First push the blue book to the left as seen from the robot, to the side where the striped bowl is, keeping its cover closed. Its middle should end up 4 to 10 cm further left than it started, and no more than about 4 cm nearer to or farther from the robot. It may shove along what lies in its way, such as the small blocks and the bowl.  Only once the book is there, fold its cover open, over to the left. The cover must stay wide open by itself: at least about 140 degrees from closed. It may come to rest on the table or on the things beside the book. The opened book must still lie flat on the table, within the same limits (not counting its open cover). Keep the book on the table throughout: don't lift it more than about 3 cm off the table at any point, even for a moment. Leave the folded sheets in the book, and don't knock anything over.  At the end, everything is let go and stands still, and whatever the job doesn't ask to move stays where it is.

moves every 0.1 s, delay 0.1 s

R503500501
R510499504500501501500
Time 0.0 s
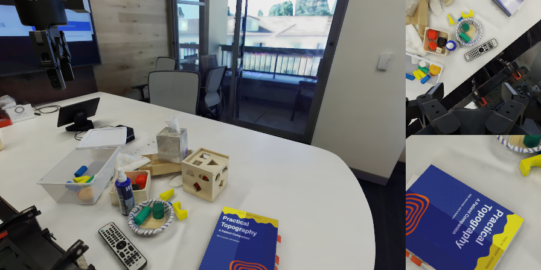C526 R430528363502600501532500405085

R522499509499503503500
R538499514499505505500
R556500519498508508500
R574504523498510510500
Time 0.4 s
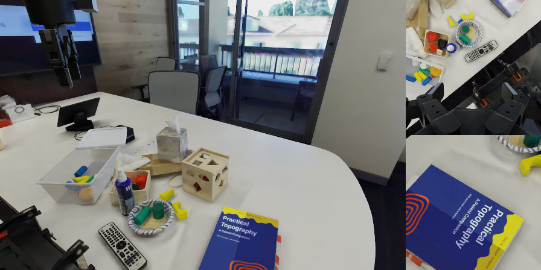C526 R439527366499600500529500404085

R592510525497512512500
R609518524497514514500
R624529521497516515500
R600527515498513512500
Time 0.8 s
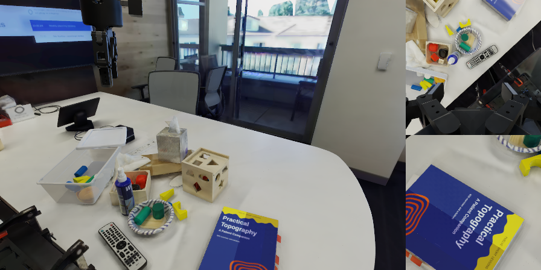C526 R459529372490599499520501402085

R609538509498514513500
R618551503499515514500
R594544500499512512500
R607558493500514514500
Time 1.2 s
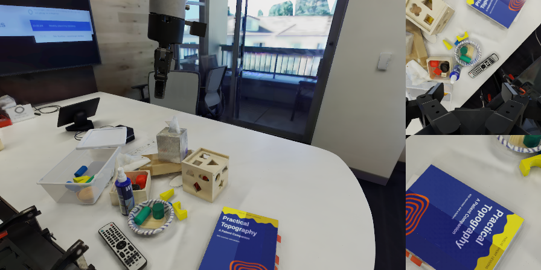C526 R486538374480598499509501400085

R615573485500516515500
R592562485500513512500
R602578477500515513500
R605593467501516514500
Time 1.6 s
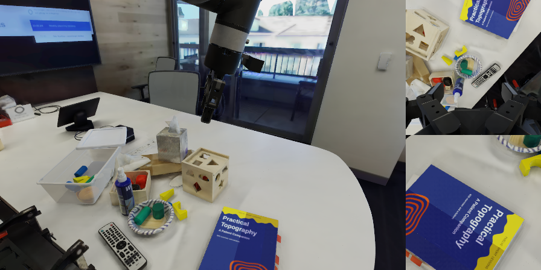C526 R511553371470595502497501400085

R583577472501513512500
R586592463501514513500
R584603455502515514500
R564584463501512511500
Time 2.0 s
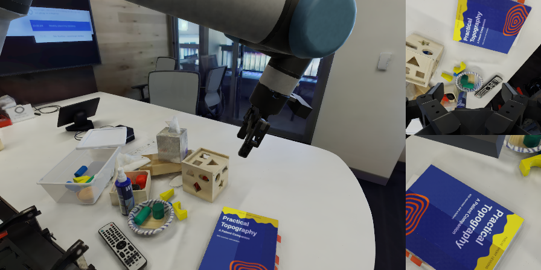C526 R533573364461592507485501401085

R564595456502513512500
R558600452502513512500
R544581461502510509500
R541586457502511510500
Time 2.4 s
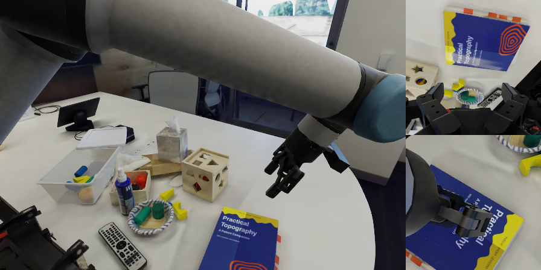C526 R548595353453588513475501403085

R535585458502511509500
R530583458502510509500
R524575462502509508500
R516559470501507506500
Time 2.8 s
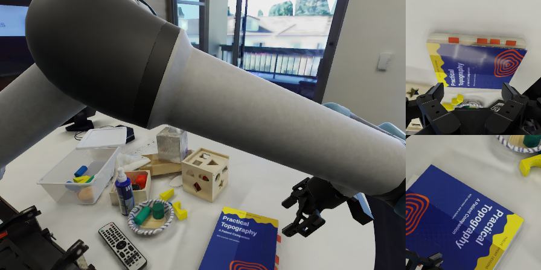C526 R557614344449584518467501406085

R509540480501505504500
R504525488500503503500
R501514494
R500508497
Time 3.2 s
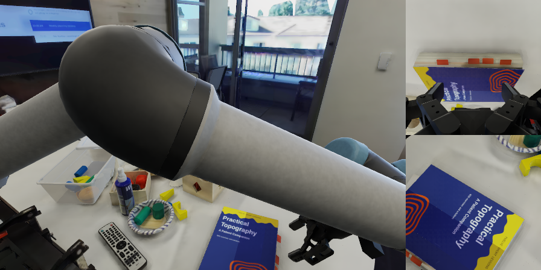C526 R559623339447582521463500407085

R499505498
R499504498
R498503499
R499502499
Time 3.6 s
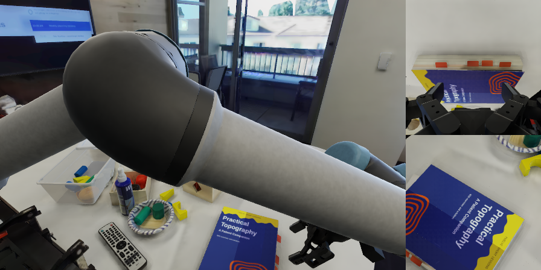C526 R559624339447582521463500407085

hold
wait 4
R500505501
R501511501
R501517501
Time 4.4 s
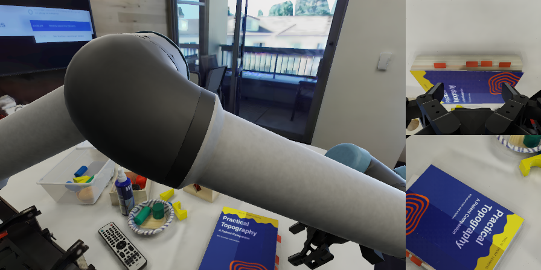C526 R559625339447582521463500407085

R501522501
R502524501
R502522502
R502522502
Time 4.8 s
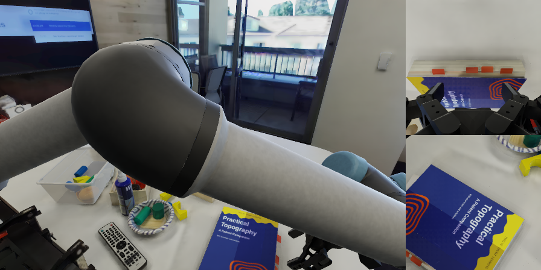C526 R559630339446582521463500407085

R502522502
R502523502
R501524502500499500500
R501525503
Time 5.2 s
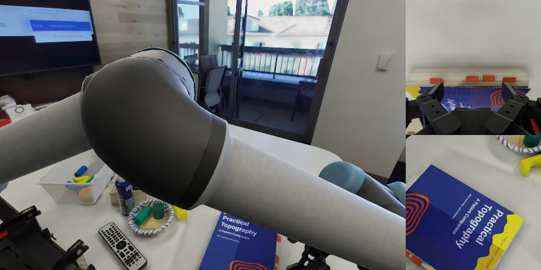C526 R560636339446582521463499407085

R501522503
R500522503
R498522504
R498518503
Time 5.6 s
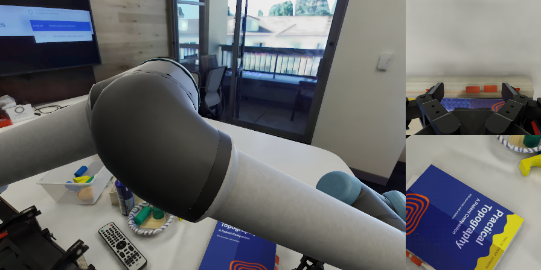C526 R560640339446582521463499407085

R495516504
R491514505
R487511507
R484508508
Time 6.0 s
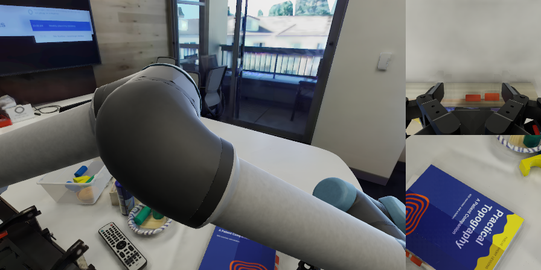C526 R559644339446582521463499407085

R482505510
R481501511
R481498511501500499500
R482497511
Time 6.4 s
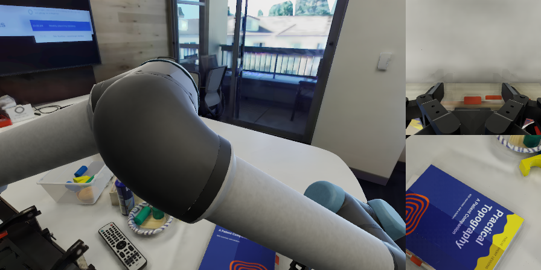C526 R555646341446582521463499407085

R482497511501501499500
R483497511
R485497511
R486497510
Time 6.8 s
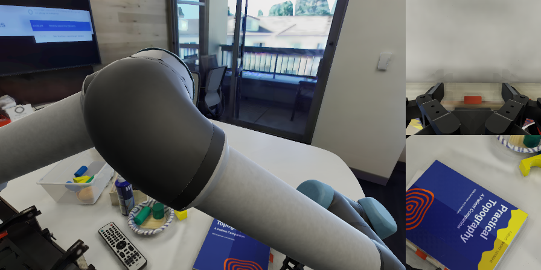C526 R551646343447582522462500407085

R487497510
R488497509500501500500
R488497509
R489497509
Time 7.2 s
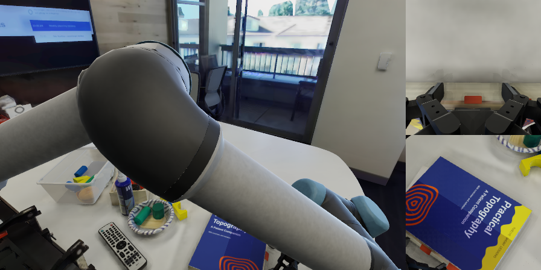C526 R548646344447582522462500408085

R490498509
R491498508
R491498508
R492497507
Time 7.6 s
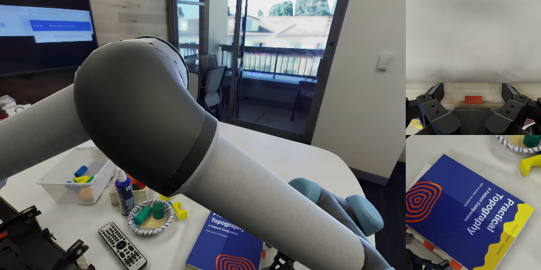C526 R546646345447582522461500408085

R492497507
R492497507
R493497507
R493497507
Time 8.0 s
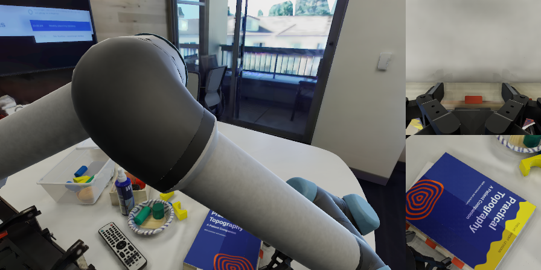C526 R545646345447582522461500408085

R494498506
R494498506
R494498506
R494498506
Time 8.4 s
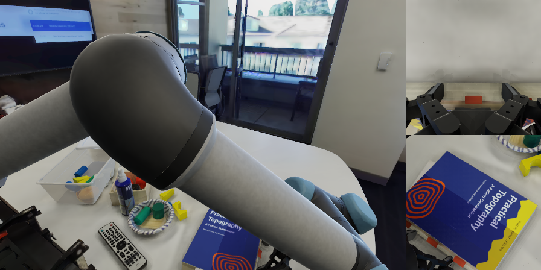C526 R544646346447582522461500408085

R493497506
R493497506500500500500
R493497506
R494498506
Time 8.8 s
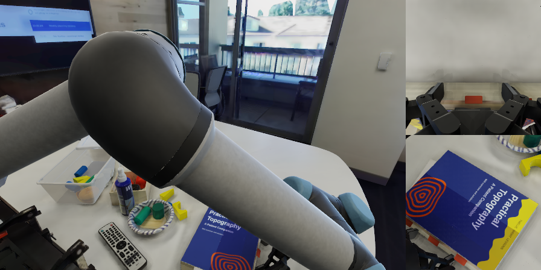C526 R544646346447582522461500408085

R495498506
R496498505
R497498505
R497498505
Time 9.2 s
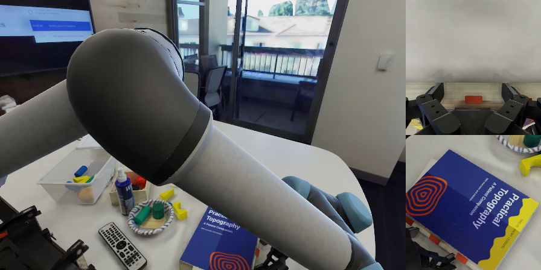C526 R543646347448582522461500408085

R497498505
R497498505
R497498505
R497498505
R503498502
R508498500
R510498499
R509495499
R507493499
R503492500
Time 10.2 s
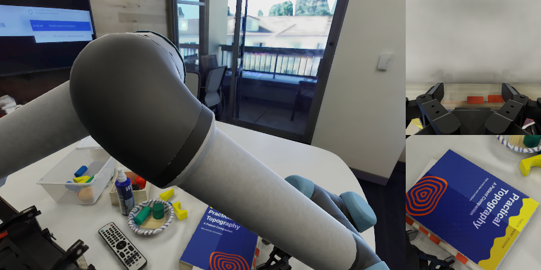C526 R545645346447582522461500408085

R499491501
R495490502
R494489503
R492488504
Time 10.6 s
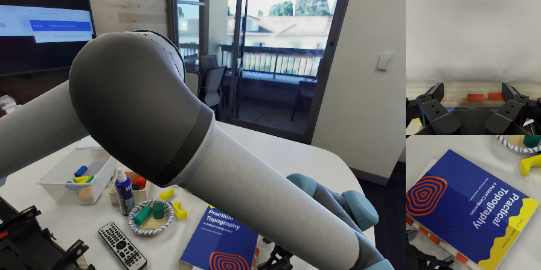C526 R545643346447582522461500408085

R491488505
R491487506
R491487506
R490486506
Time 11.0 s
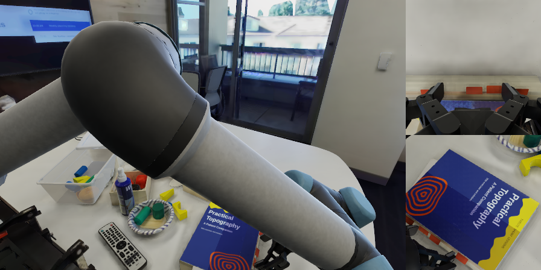C526 R542641347447582522461500408085

R490485507
R489483507
R488481508
R491484507
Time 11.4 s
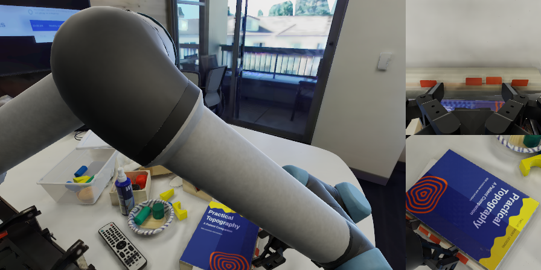C526 R540639348447582522461500408085

R493487506
R496491504
R498493504
R499495503
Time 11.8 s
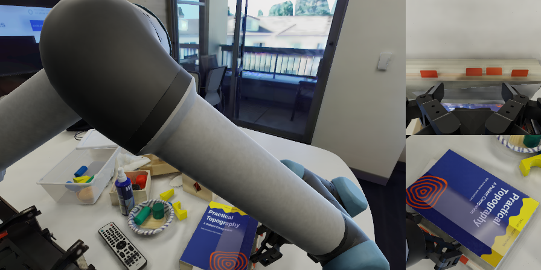C526 R539637349447582522461500408085

R500495503
R500496503
R500497502
hold
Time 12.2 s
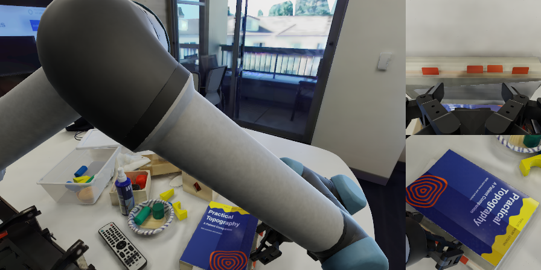C526 R538636349447582522461500408085

hold
hold
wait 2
R495498501502501504500
R491495503503501508500
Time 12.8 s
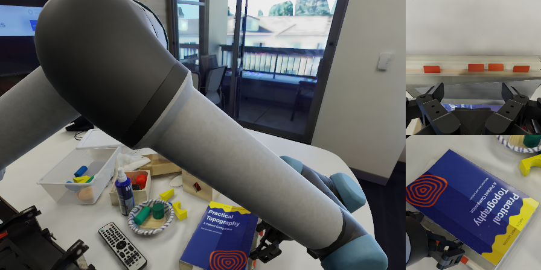C526 R538635350447582522461500408085

R483487506506501514500
R478481508508500519500
R470476511509500522500
R464472514510500524500
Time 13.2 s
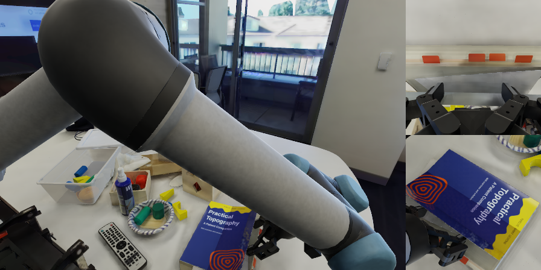C526 R534631352438574526461500408085

R457469517509500521500
R451467519507500519500
R446465521505500513500
R441462523503500508500
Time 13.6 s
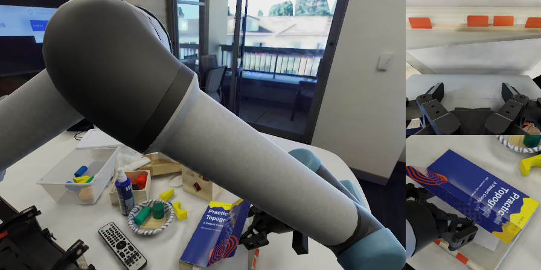C526 R524624356427561531461500408085

R439460525502500505500
R437459526
R437459526
R438459525
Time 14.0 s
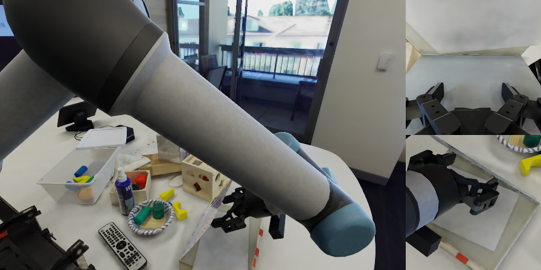C526 R509614362425557532461500408085

R441462524
R445464522
R451468520
R457472518
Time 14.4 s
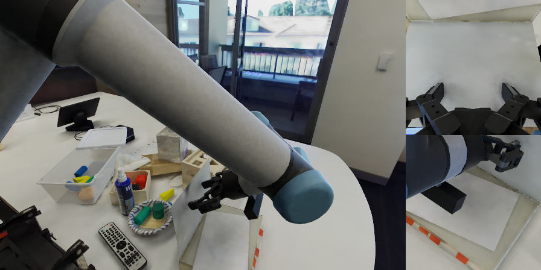C526 R496605368424557532461500408085

R466478514
R473482511
R482488507
R489493504
